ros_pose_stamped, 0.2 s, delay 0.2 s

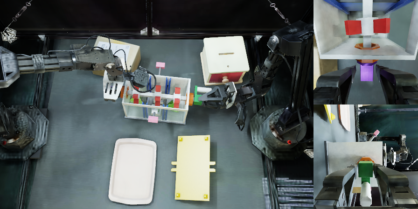R 95 -181 102, -24 97 0, 2 1 100, 28. L 134 119 108, 1 0 -100, -99 11 -1, 37. Camera -308 -24 1066, 37 0 -93, 0 -100 0
right_pose: {position: {x: 0.0951, y: -0.1814, z: 0.1016}, orientation: {x: 0.075, y: -0.703, z: -0.701, w: 0.093}}
right_gripper: {position: 0.0277}
left_pose: {position: {x: 0.1337, y: 0.1194, z: 0.1080}, orientation: {x: -0.668, y: 0.744, z: -0.004, w: 0.004}}
left_gripper: {position: 0.0370}

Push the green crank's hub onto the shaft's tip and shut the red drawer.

right_gripper: {position: 0.0000}
left_pose: {position: {x: 0.1264, y: 0.1205, z: 0.1390}, orientation: {x: -0.659, y: 0.752, z: -0.004, w: 0.011}}
left_gripper: {position: 0.0403}
